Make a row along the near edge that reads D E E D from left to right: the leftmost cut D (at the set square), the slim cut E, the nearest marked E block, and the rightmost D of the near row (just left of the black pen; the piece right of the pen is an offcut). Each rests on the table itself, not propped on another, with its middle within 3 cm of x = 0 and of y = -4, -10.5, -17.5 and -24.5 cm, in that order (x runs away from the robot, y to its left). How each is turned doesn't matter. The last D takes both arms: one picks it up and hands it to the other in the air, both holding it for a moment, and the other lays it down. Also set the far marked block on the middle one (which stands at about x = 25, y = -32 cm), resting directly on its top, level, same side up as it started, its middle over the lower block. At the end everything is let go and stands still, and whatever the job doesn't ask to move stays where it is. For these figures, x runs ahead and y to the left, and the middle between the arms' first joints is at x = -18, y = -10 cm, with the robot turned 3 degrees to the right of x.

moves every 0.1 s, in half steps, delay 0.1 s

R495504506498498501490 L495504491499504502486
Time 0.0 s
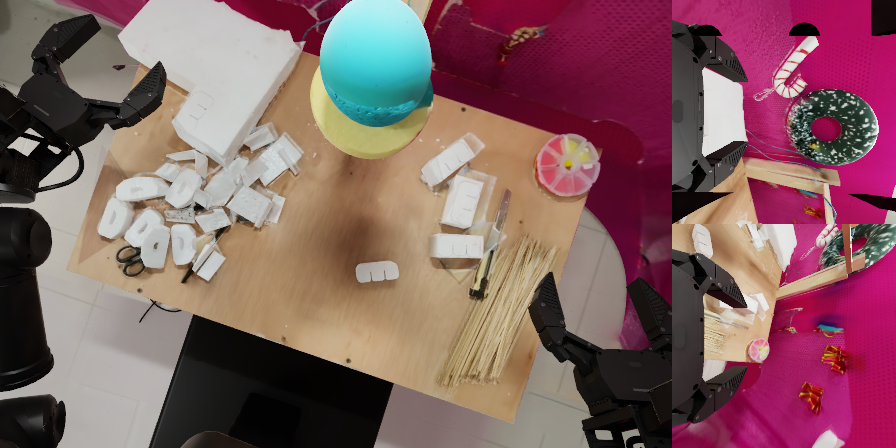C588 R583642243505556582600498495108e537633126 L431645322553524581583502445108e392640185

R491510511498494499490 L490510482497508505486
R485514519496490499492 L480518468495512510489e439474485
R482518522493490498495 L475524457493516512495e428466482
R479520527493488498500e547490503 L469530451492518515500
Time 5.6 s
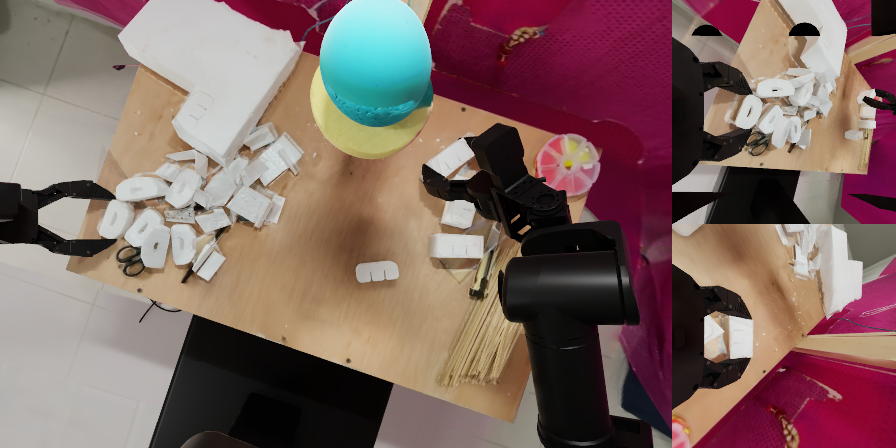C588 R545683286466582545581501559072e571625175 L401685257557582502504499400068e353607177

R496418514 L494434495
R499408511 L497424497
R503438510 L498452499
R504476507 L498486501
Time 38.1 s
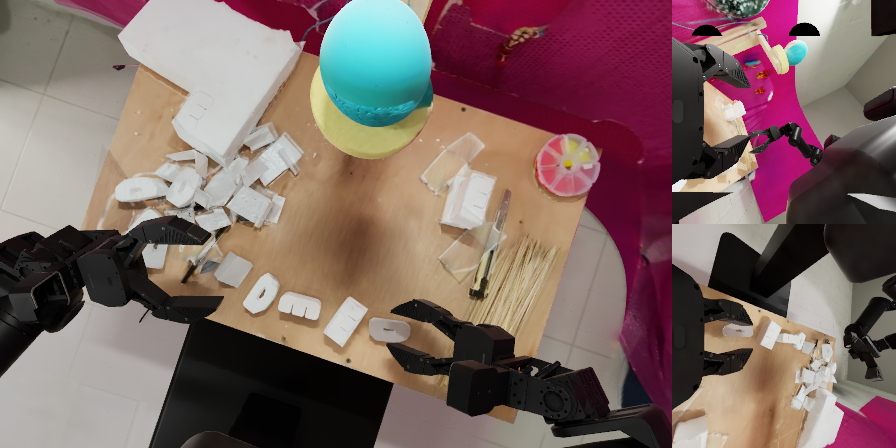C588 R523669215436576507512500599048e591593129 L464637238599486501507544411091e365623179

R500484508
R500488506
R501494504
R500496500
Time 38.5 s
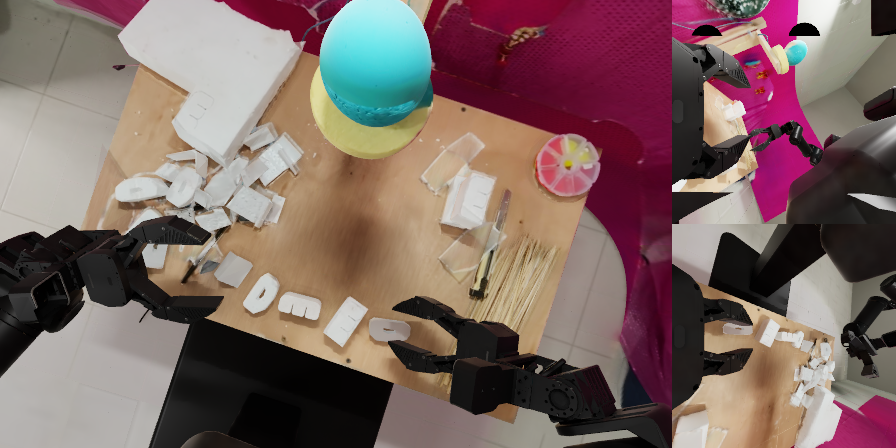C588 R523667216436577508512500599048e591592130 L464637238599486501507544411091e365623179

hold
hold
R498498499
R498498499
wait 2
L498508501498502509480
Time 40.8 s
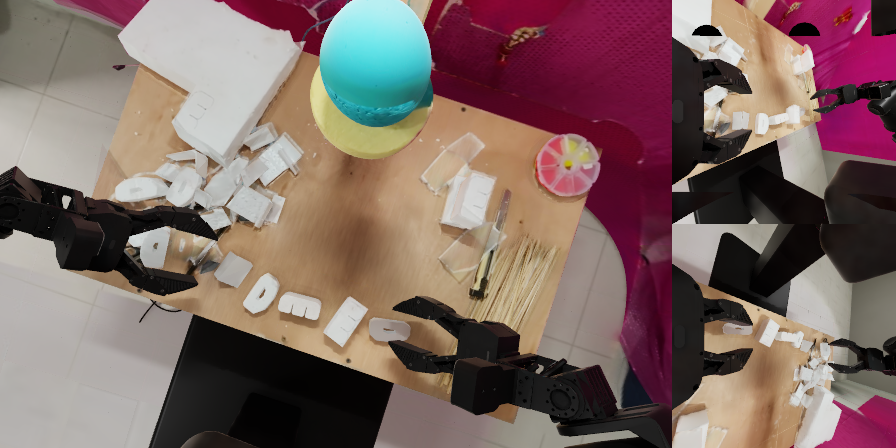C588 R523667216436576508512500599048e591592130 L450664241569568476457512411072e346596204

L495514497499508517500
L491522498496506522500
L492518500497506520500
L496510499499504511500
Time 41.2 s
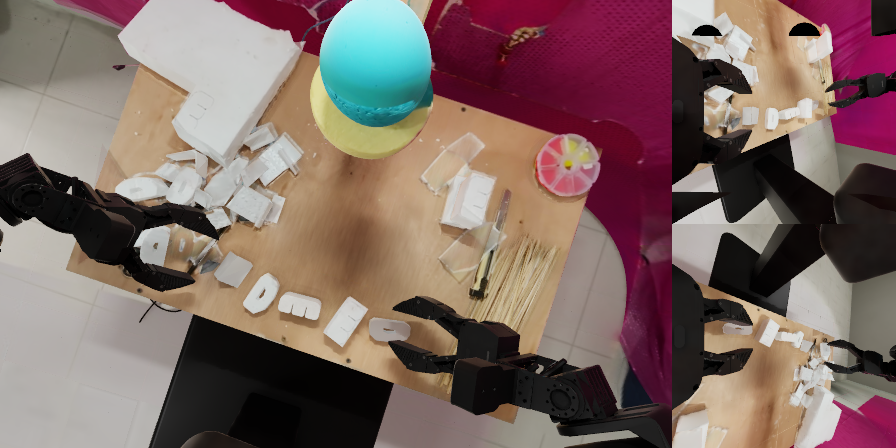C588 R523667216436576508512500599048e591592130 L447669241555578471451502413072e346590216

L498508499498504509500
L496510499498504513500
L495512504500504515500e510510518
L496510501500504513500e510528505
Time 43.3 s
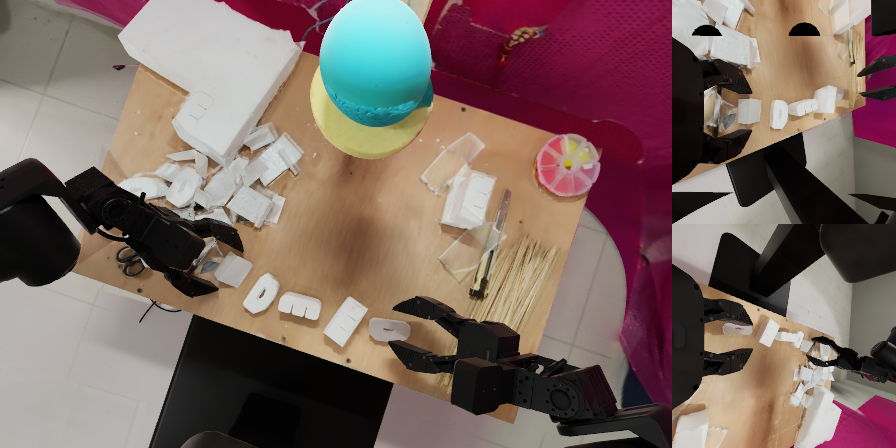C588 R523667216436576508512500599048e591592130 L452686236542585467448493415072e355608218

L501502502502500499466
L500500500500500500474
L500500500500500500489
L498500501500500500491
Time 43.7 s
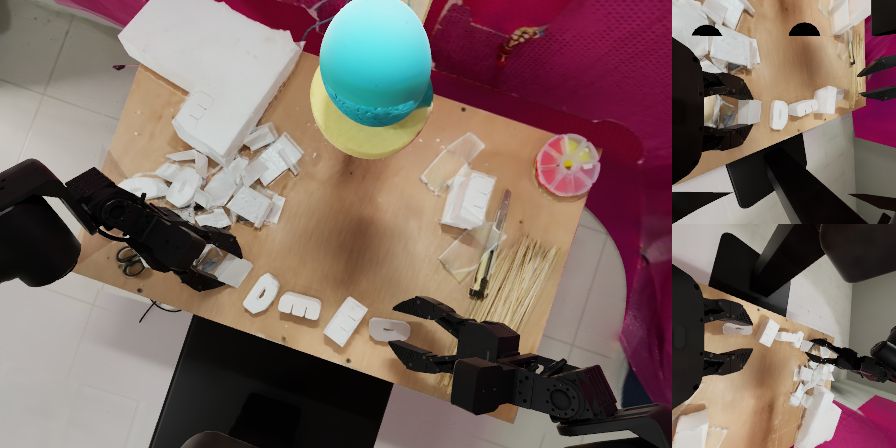C588 R523667216436576508512500599048e591592130 L453686236542585467448493415048e355607218

L498500501500500500491
L500478500500500500491
L500458500
L501436502
L500424500
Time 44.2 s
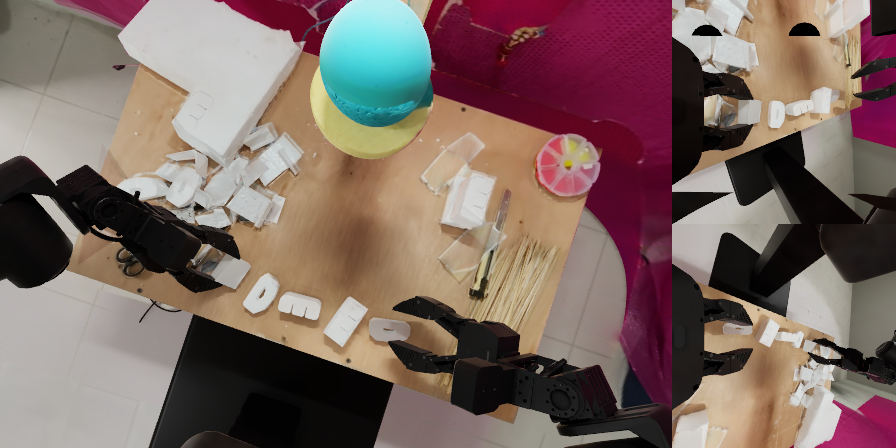C588 R523667216436576508512500599048e591592130 L452678236542584467448493415048e353604219

L501452502
L501486502
hold
hold
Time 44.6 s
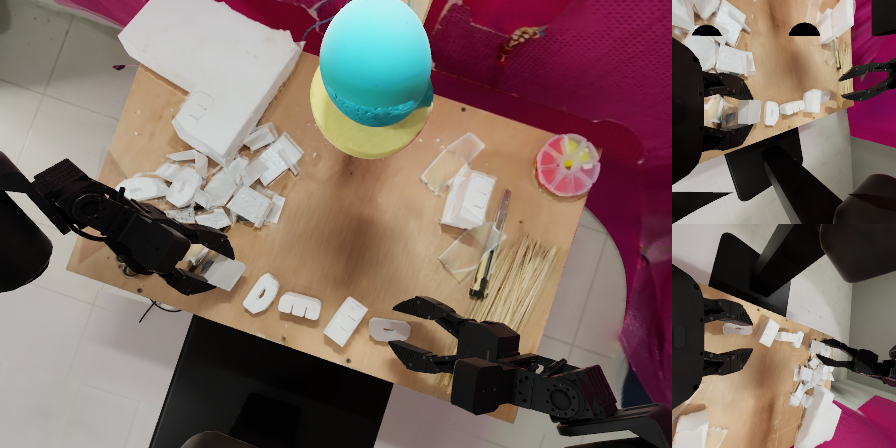C588 R523667216436576508512500599048e591592130 L452672236542585468448494415048e352600220

hold
R493492504499500504527 L504492499496496495490
R486486508497500511527 L506484500493494490490
R480476516496502520521 L510476505490488482490
R475468522493506525508 L514468506487482477490
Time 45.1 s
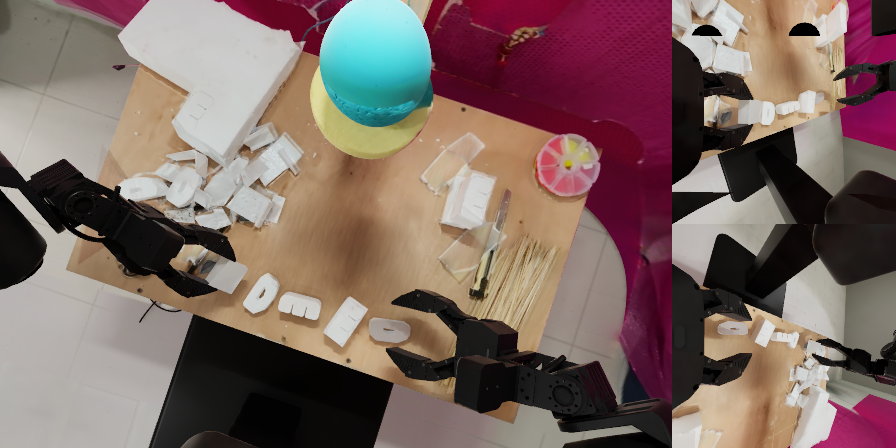C588 R520664217431572506511503599070e591594131 L454670236549580466450493414048e351599219

R470464526493506527500 L512464505484480475490
R468464526494506529500 L514464506484480475490
R469464528493506531500 L514466506484480474490
R469464528493506531500 L516464506484478474490
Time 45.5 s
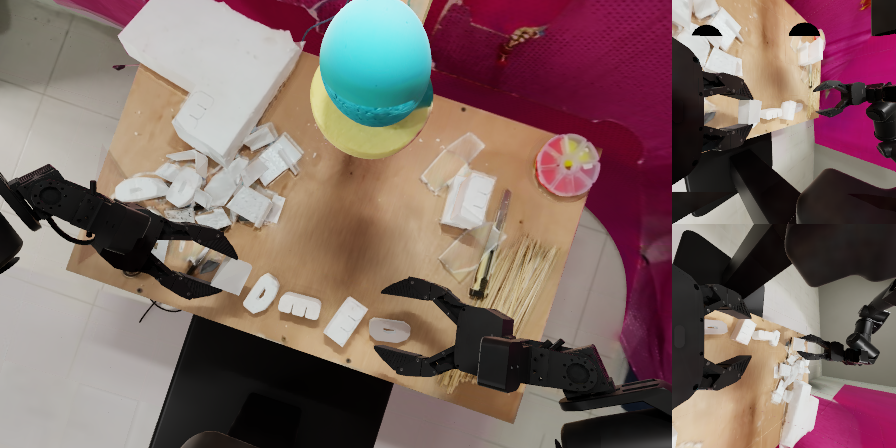C588 R513656221416554505514512598075e589601134 L459660236570563465462491408048e348599211

R469462528494506529500 L514464506484478474490
R468462526494504529500 L516462506486480473490
R468464524492504529500 L516462506484480474490
R468464526492506529500 L516462504483480472490
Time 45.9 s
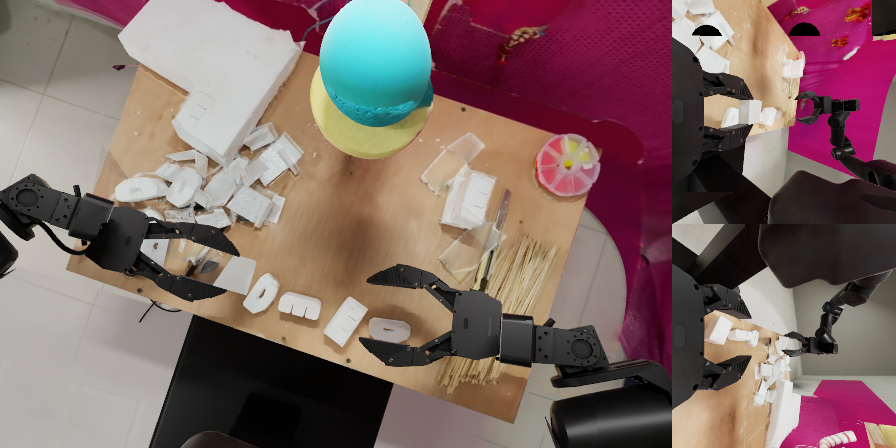C588 R507648225408538505513519597075e585608136 L462653237583546469472487405048e349603201

R466462527493506531500 L516462504483480472490
R466464525493506531500 L516462504484480474490
R468464524492504529500 L516462506484480474490
R467464522492504529500 L516462506483480472490
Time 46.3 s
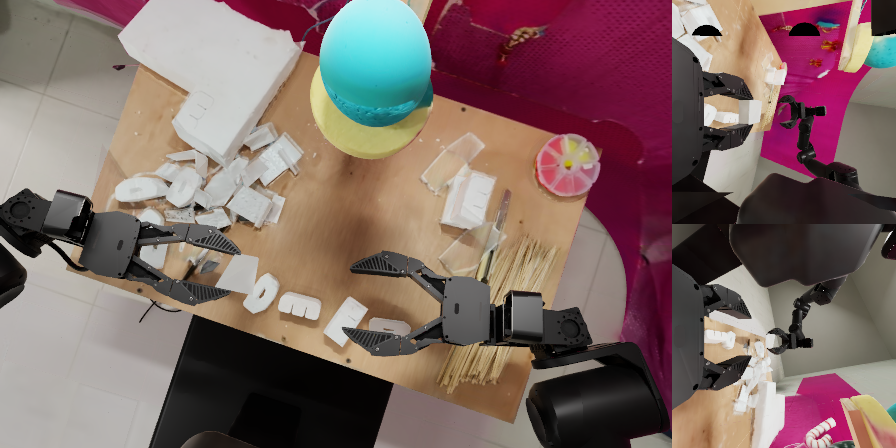C588 R500639231401514507511528595075e578617139 L466643238595521479484479404048e352610189

R468462524493504531500e458542513 L518464503483480472490
R466464525491504532500 L518464503484480474490
R466462525491506532500 L518462503484480474490
R466462525492506529500 L517460501483480472490e537524443
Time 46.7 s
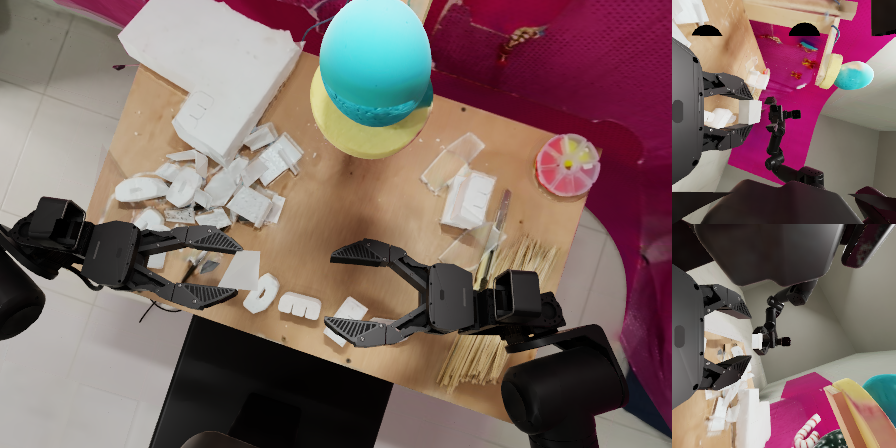C588 R493631235401492511507535593075e570625142 L470635239600500492493470405048e358614179

R467464522492504529500 L519460501483480472490e541524442
R467464522492504529500 L519458501483480472490
R473472521493504525500 L515466502487484477490
R477478515495502518500 L511476501489490483490
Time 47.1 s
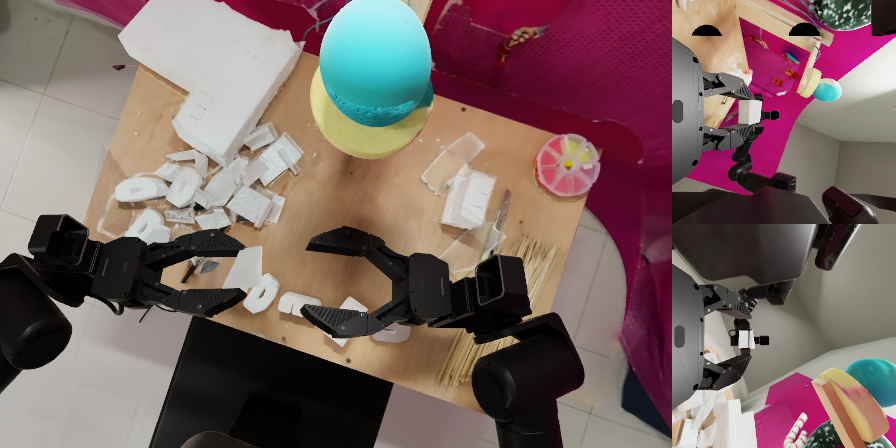C588 R488624239404475514503540591075e564630143 L473628239598483506498461408048e364618170

R488490510497502509500 L504486501495494491490
R495498504 L502496499
hold
hold
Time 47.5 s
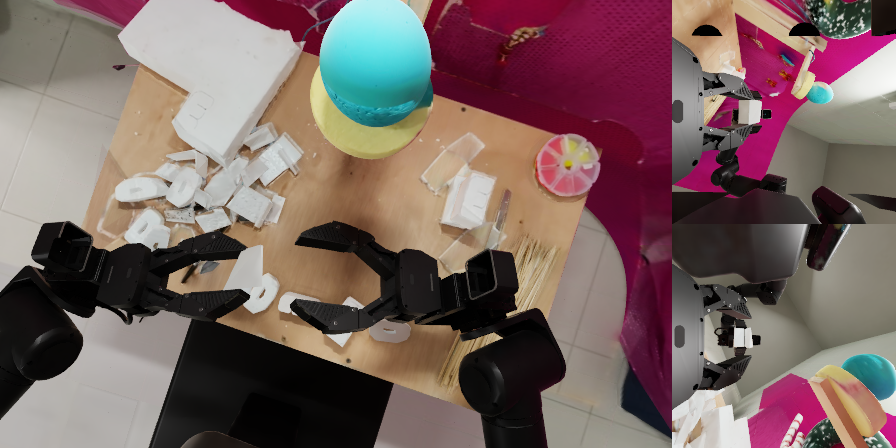C588 R486622241406469515501542591075e560632144 L474626239597477510499458409048e367619167

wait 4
R482498503
R468494503
R473492502
R478492502
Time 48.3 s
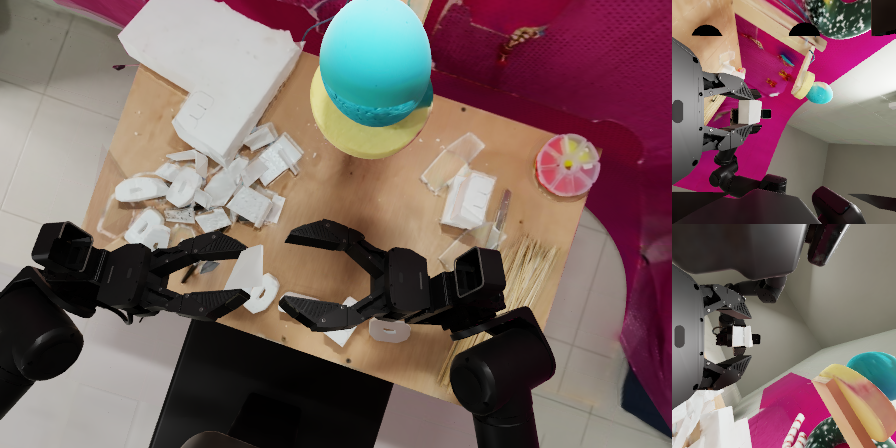C588 R482622241406469516501543590075e559633144 L474626239597477510499458409048e367619167

R478492502
R477490501
R482492501
R490496501
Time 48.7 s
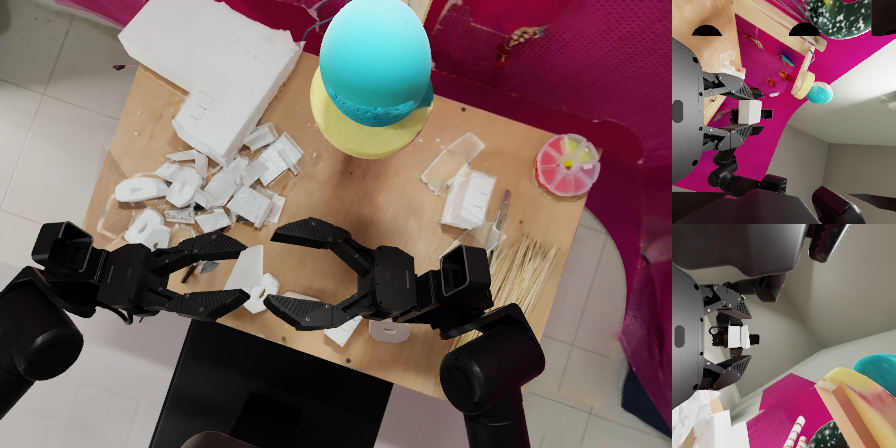C588 R477621242406469516501543590075e557634145 L474626239597477510499458409048e367619167

R492496500
R488494502
R486492502
R486494502
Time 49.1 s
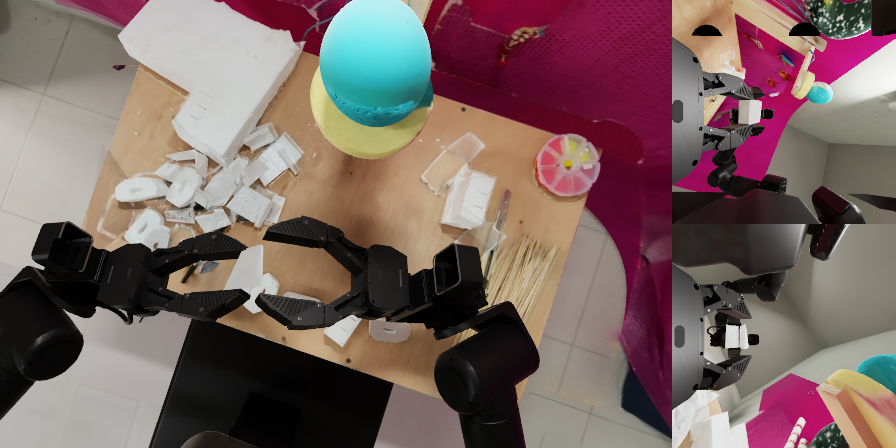C588 R475620242406469516501543590075e556634146 L474626239597477510499458409048e367619167

R490496501
R496496499
hold
R498498501502500499464
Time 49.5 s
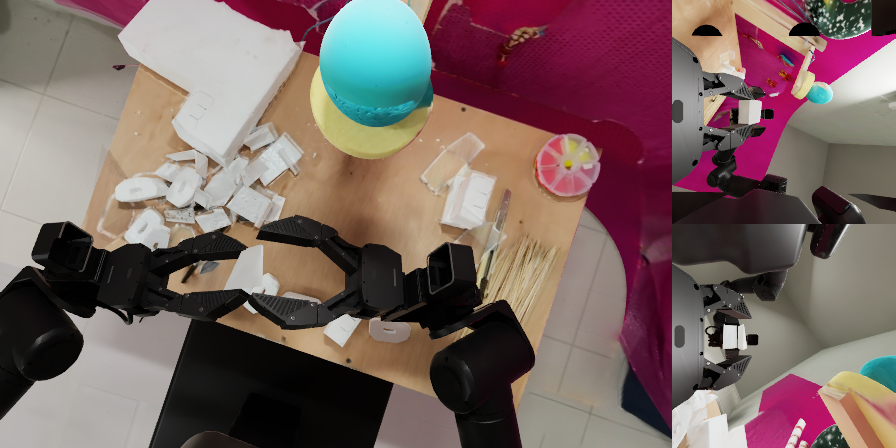C588 R474620242406469516501543590075e556634146 L474626239597477510499458409048e367619167

R500498500502500499464
R500498500502500499471
R500498500502500499488
R500498500502500499491
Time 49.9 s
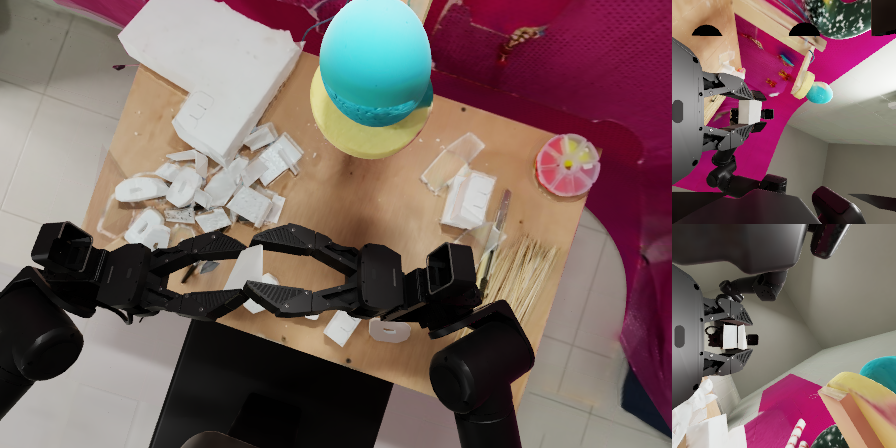C588 R474620242406469516501543590048e555634146 L474626239597477510499458409048e367619167

R500498500502500499491
R500498500502500499491
hold
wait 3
L500500500500500500527
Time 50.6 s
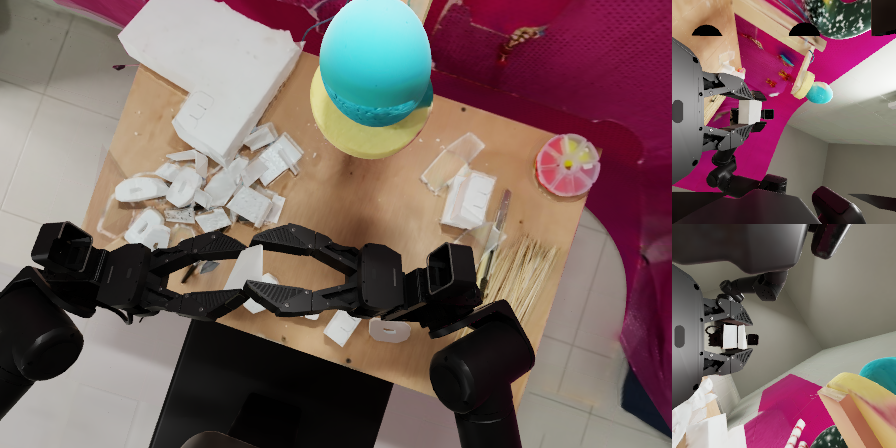C588 R474620242406469516501542591048e556634146 L474626239597477510499458409048e367619167

L500500500500500500527
L500498500500500500521
L500498500500500500509
L480502497
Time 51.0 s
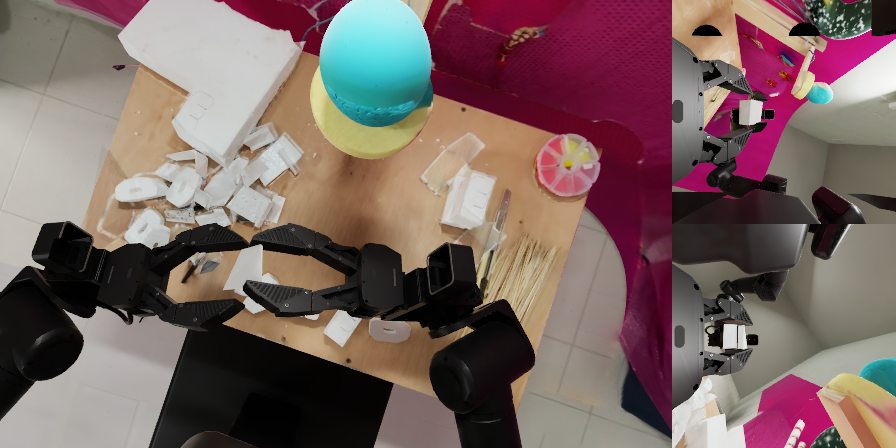C588 R474619242406469516501542591048e556634146 L474626239597477510499458409072e366619166

L461508497
L448514499
L441516499
R490514501498500492490 L439514506502496506500
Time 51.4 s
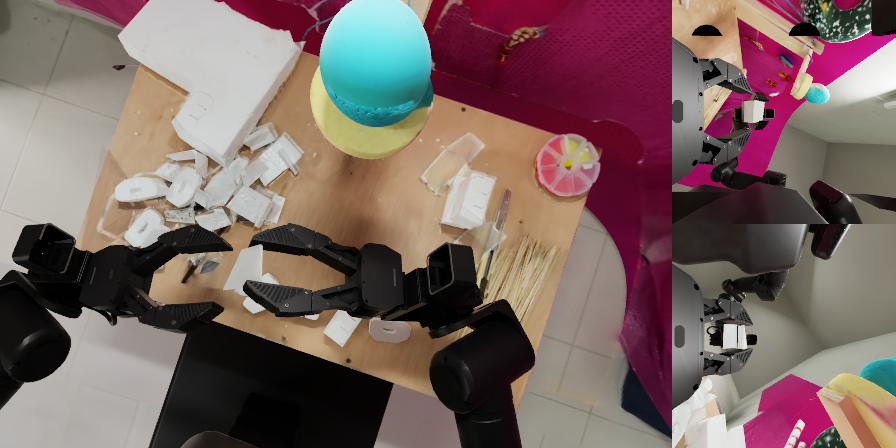C588 R474619242406469516501542591048e556634146 L465627238597476510499458409073e364615165

R481526499497500484490 L439512512505494509500
R472538496496502474490 L439504520508492512500
R465546496495504468490 L442502530509490516500
R462548492494502466490 L445498533511490517500
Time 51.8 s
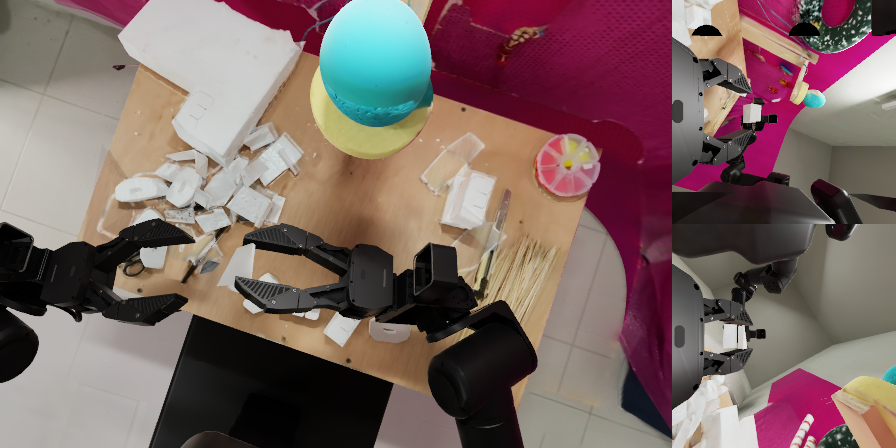C588 R470625243403483518509544590047e557634147 L454629242598483513506461408073e361610163

R462548491496502466490 L448494534513490517500
R464546492497502468490 L448494534513490517500
R464546492495502468490 L448494534511488517500
R463548494496502466490 L448494534511488517500e497484489
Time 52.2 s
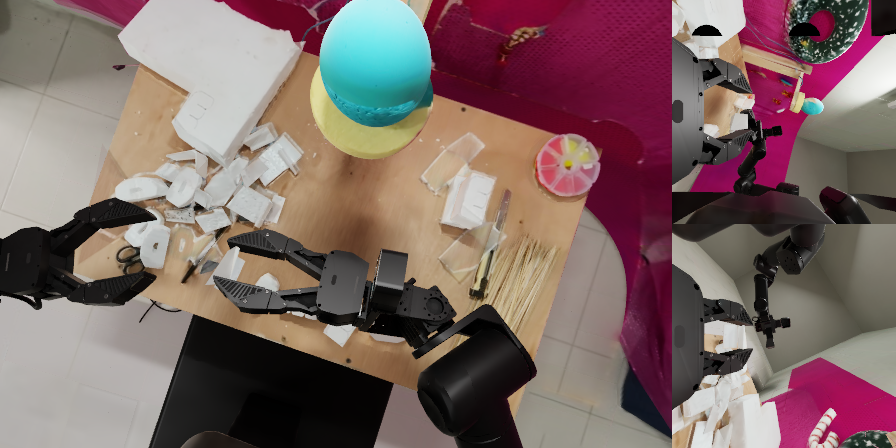C588 R462636242402507521522544587047e559633148 L444629249598494520517470406073e358605162

R462546492497502468490 L448494534513490517500e499488490
R461542495497502468490 L448494534513490517500
R461542495497502468490 L446496535511488517500
R461540495497502470490 L446496535511488517500
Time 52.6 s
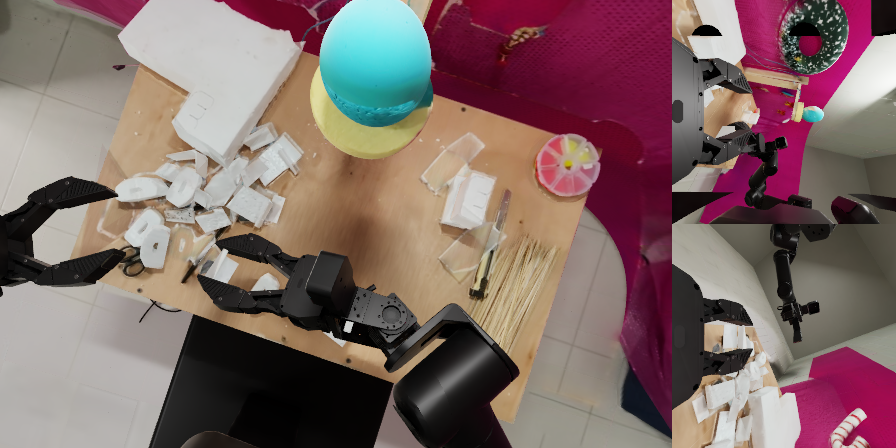C588 R455647241408532523535540585047e557635154 L433627256596503527527481406073e357602161

R461542495497502470490 L446496535511488517500
R461544497498500471490 L446496535512488519500
R464544498496500474490 L446496535512488519500
R468550499495502476490 L453496531511490516500
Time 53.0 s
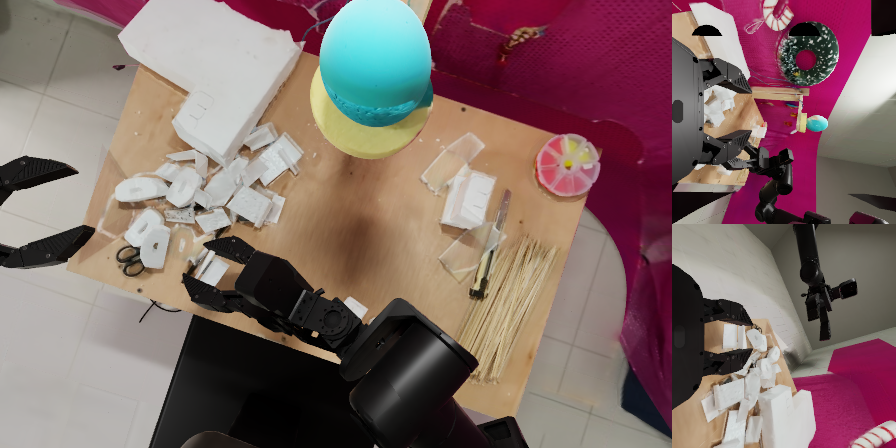C588 R448657240418552523545533583047e550638163 L423627263592513536537493407073e356599160

R471548500496502480490 L461496524508492512500
R481532499498500488490 L477496513504496507500
R485526500500500492490 L491498505e504506499
R491534505499502490490 Le504508499
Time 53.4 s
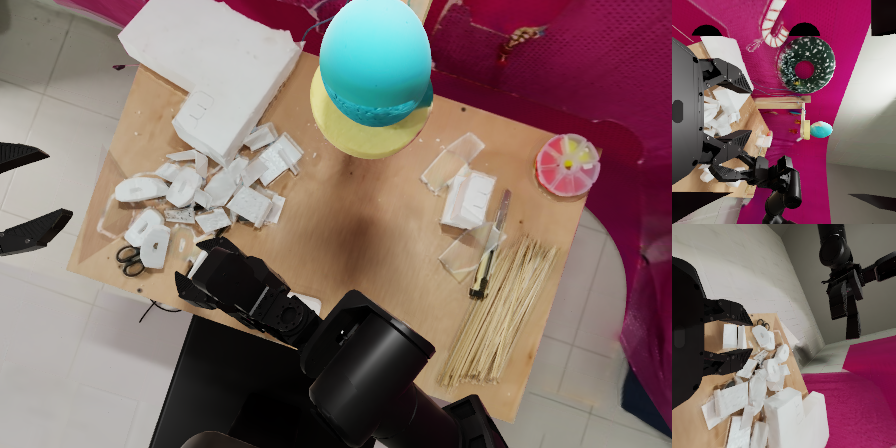C588 R443665240425562523549529582047e543639168 L416627267590518541541500409073e356598160

R490534501497500490490e497498520
R492526500498500492490e504496520
R497520503
R497518503501500496490
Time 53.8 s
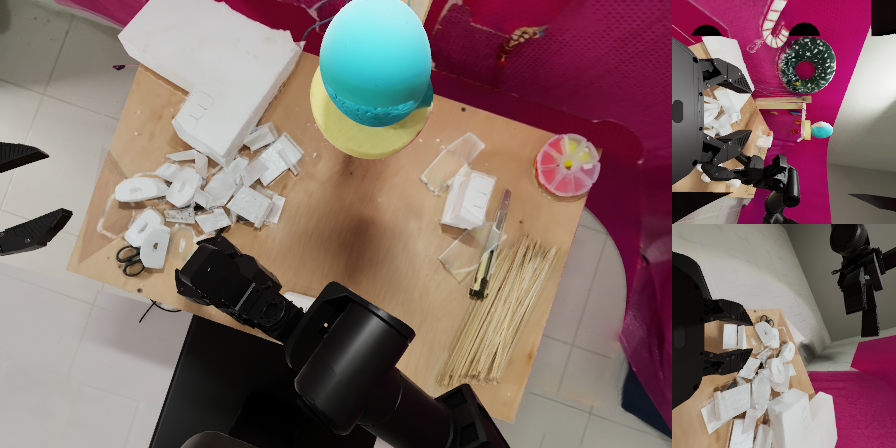C588 R441670240429566522551528581047e542639171 L416627267589518541541500409073e356599160

R497516503
R497514503
R497514503499500496490
R499516502e510494518
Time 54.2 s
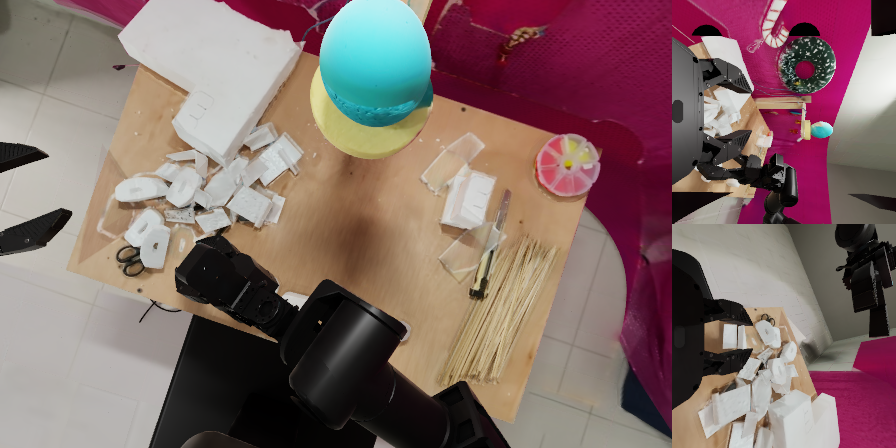C588 R440674240430568522552527581047e542639172 L416627267590518541541500409073e356599160

R499512502e515494516
R505510503
R504506501
R502504501
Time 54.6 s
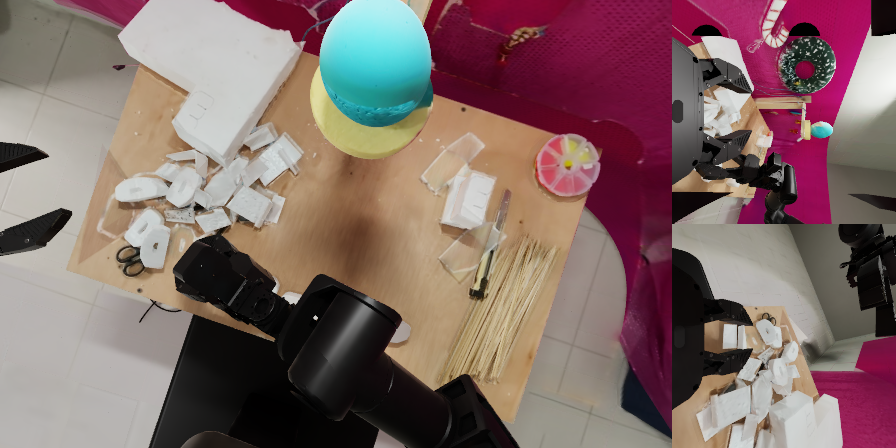C588 R439675241430568522552526581047e543638174 L416627267590518541541500409073e356599160

R502504501
R502504501
R502502501
R502502501
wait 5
R504512499502502501490
R504522499503502503490
R504530493501500504490
R502526493503500503490
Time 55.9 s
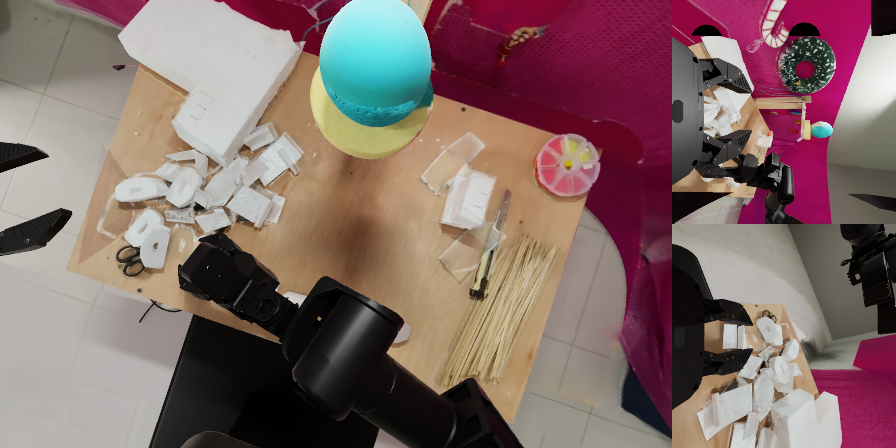C588 R440677241430567524552526581047e545638173 L416627267590518541541500409073e356599160

R503522495
R500516492
R499510496
R499510496
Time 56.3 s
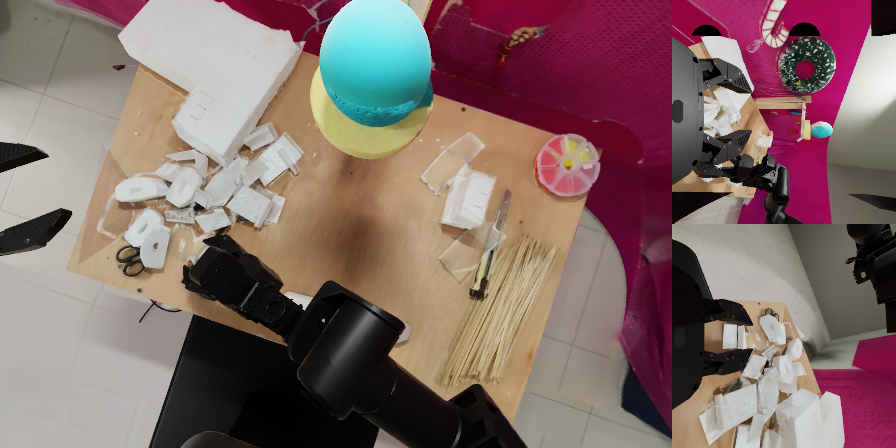C588 R440681241429566525552525582047e547637171 L416627267590518541541500409073e356599160

R499508498e506496507
R499504498e506498507
R500500500500498500520
R499500498500500500520
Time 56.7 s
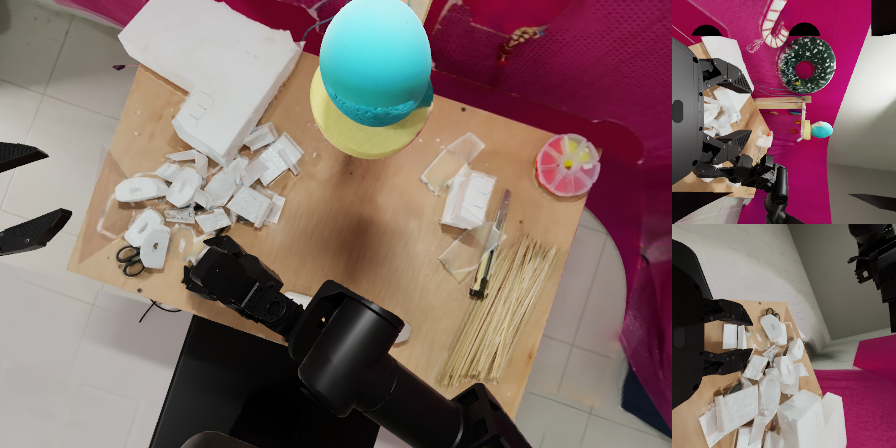C588 R440682241429566525552525582049e548637171 L416627267590518541541500409073e356599160

R499500498500500500516
R499500498500500500507
hold
hold
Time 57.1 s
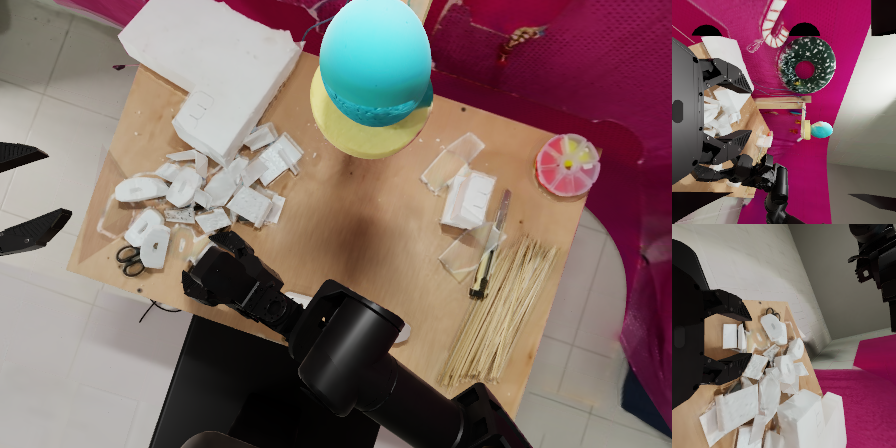C588 R440682241429566525552525582066e548637171 L416627267590518541541500409073e356599160

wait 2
R508490493
R520480490
R527476494
R530474495
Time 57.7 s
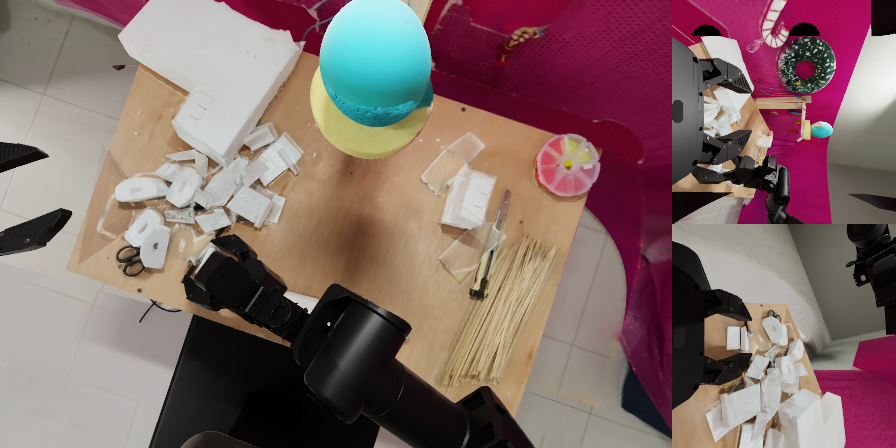C588 R442679239429566525552525582066e550637170 L416627267590518541541500409073e356599160

R537456491
R545438489
R556434498504502499500
R566440505506502498500
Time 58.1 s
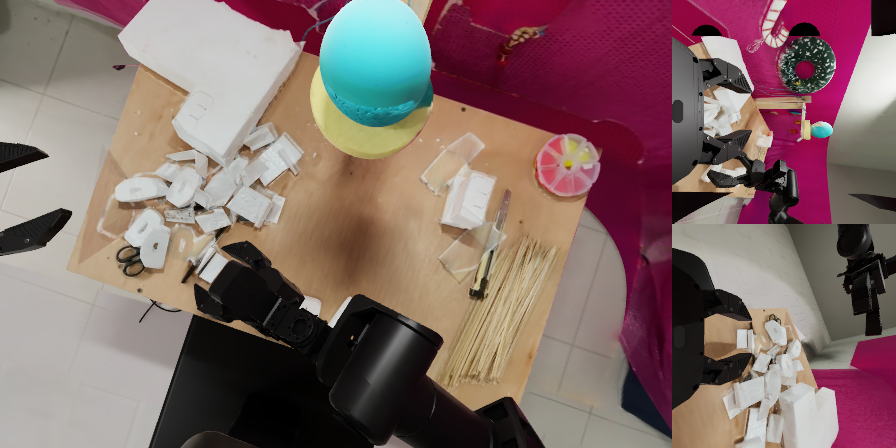C588 R452668236429566525552525582066e556635168 L416627267590518541541500409073e356599160

R568456511508502498500
R565470514510504497500
R564478512509504495500
R562478511507502496500
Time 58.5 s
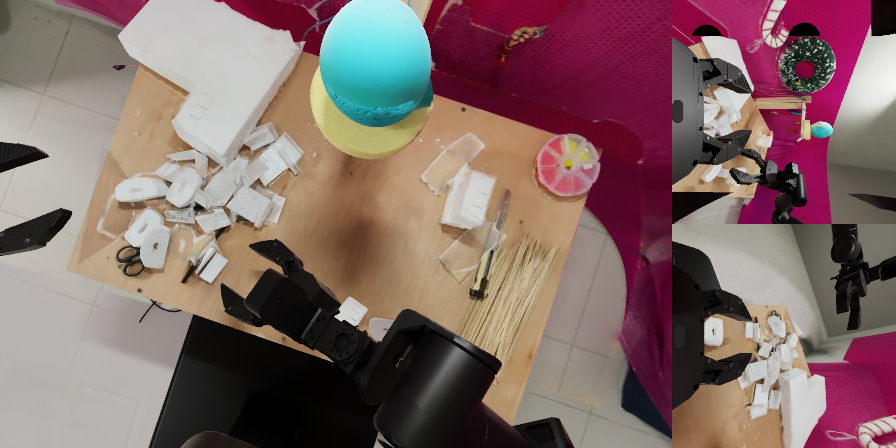C588 R464662238431566529554520582066e564631165 L416627267590518541541500409073e356599160

R563478515508502498500e558464485
R563480515510502497500e559458480
R567482513509502495500
R565478514509504495500
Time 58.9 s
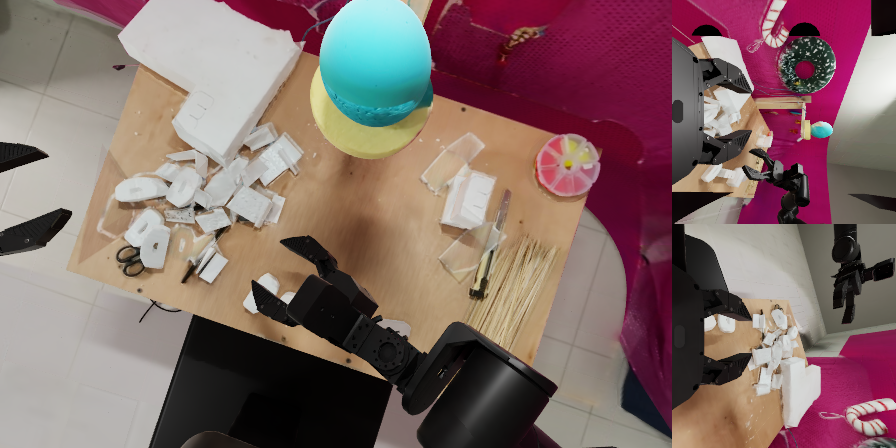C588 R478657241433566534555513583066e575623161 L416627267590518541541500409073e356599160

R565480514507504496500
R562480511508502498500
R564480512509502495500
R562482511507502496500
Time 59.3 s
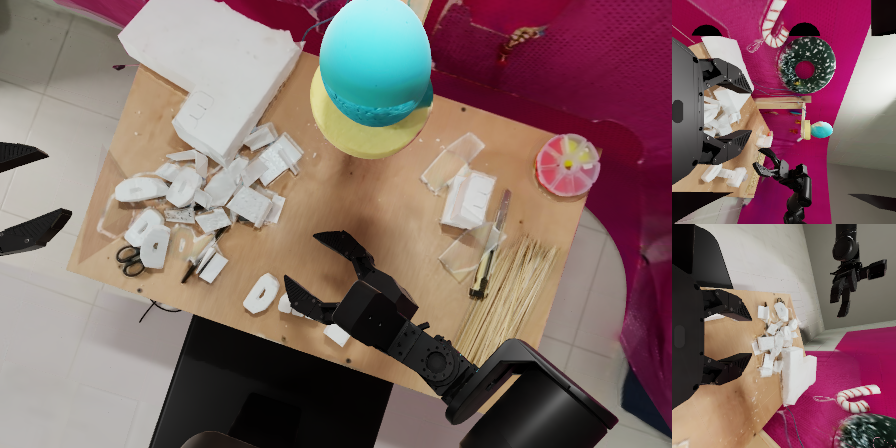C588 R488653243434565538556508582066e583616156 L416627267590518541541500409073e356599160

R538488508
R533492505503502497500
R533490505504502499500
R533490507506502498500
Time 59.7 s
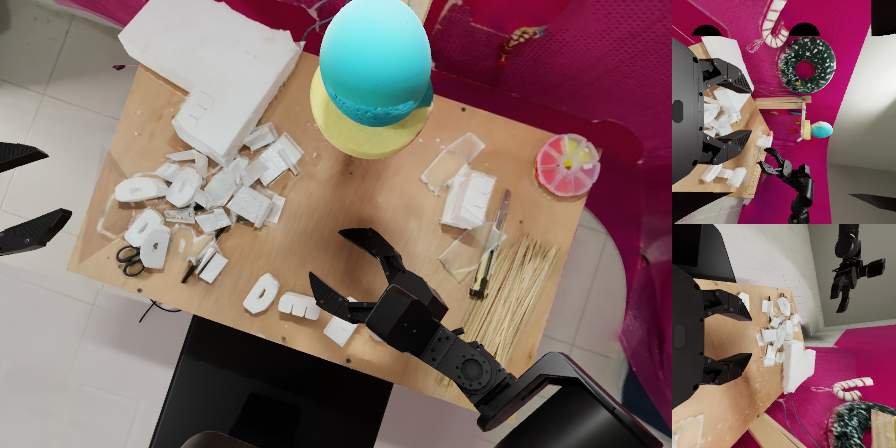C588 R498650245436565542557504582066e589608151 L416627267590518541541500409073e356599160

R526494505
R518498503
R514496504
R513496502502500499500
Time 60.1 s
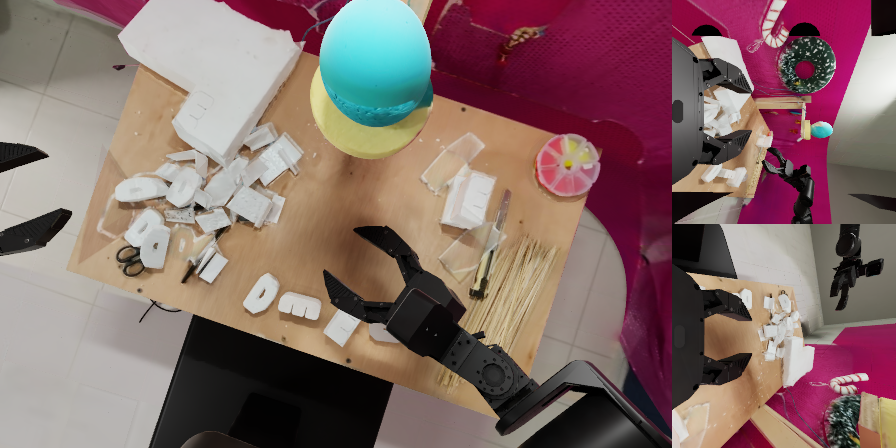C588 R501649245437565543558502582066e591604149 L416627267590518541541500409073e356599160

R516496504
R516498504
R516496504502502499500
R516496504
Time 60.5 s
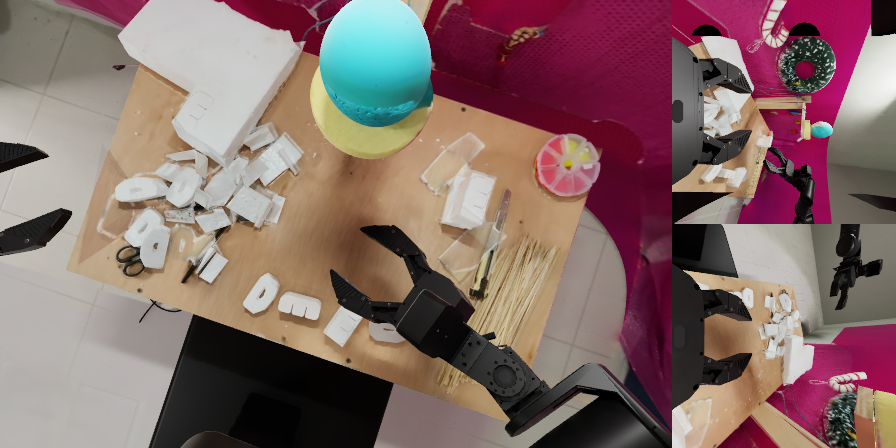C588 R504648246437564544558501582066e592602147 L416627267590518541541500409073e356599160

R509498502
R505498503
hold
hold
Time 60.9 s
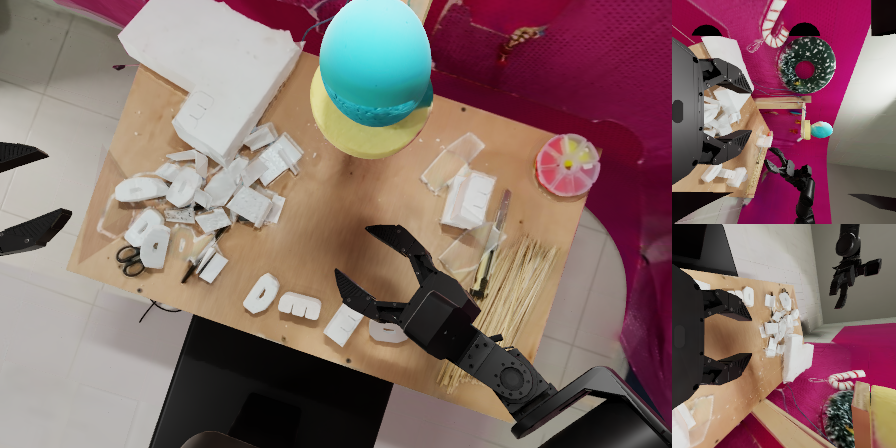C588 R505648246437564544558501581066e593600147 L416627267590518541541500409073e356599160

hold
hold
hold
hold
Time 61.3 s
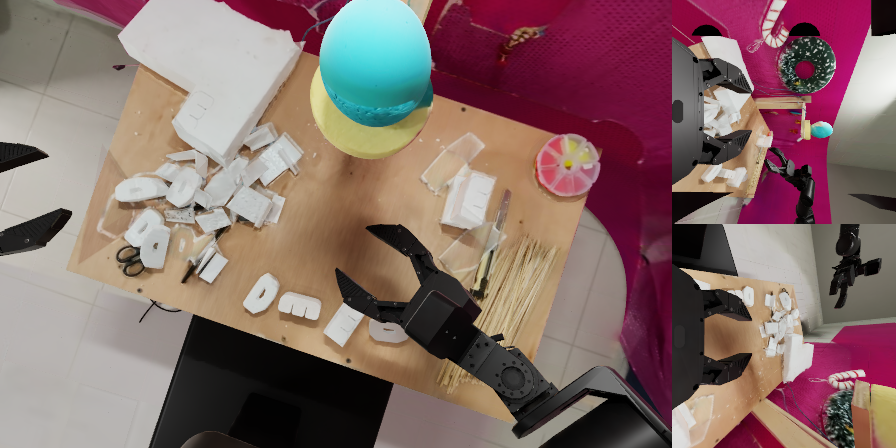C588 R505648246437564544558501581066e593600147 L416627267590518541541500409073e356599160

hold
hold
hold
hold
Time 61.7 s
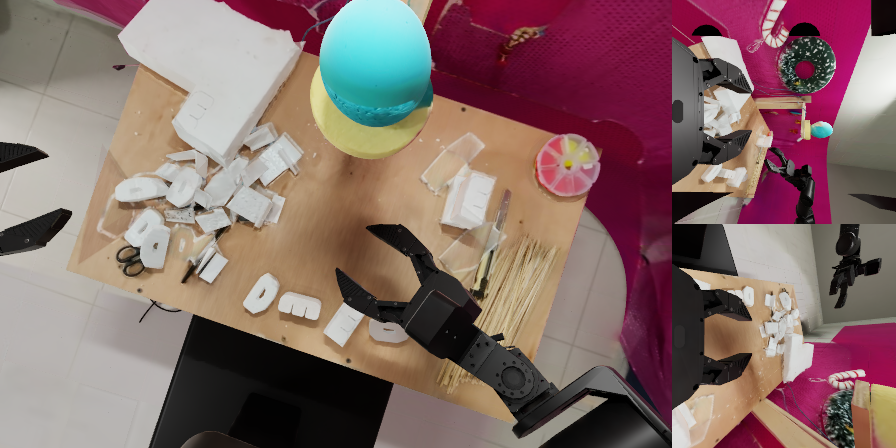C588 R505648246437564544558501581066e593600147 L416627267590518541541500409073e356599160

hold
hold
hold
hold
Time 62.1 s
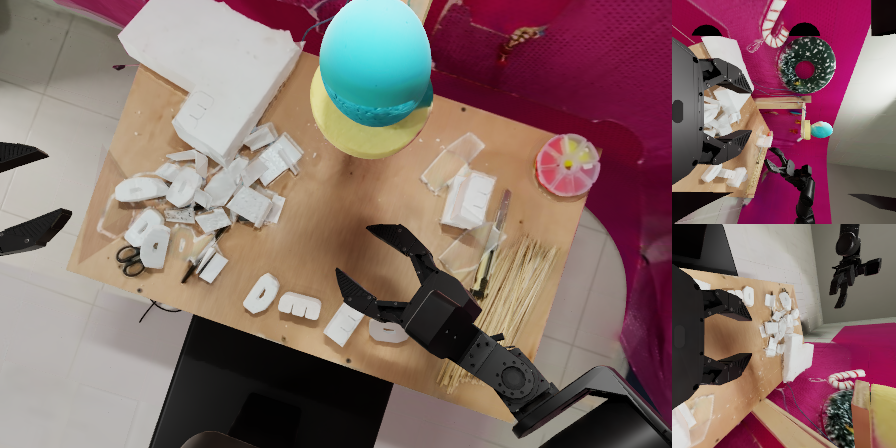C588 R505648246437564544558501581066e593600147 L416627267590518541541500409073e356599160

done
